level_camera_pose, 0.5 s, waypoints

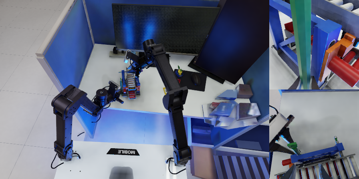R -11 720 621, -70 71 9, 13 1 99, 26. L -71 880 581, 60 31 74, 78 -4 -62, 10. Camera 946, 2 83 56, 100 -3 0
R497680405430571509513501599026 L482720395560531574578496438010

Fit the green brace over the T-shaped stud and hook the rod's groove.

R497680405430571508513501599026 L482720399561549562578475443000
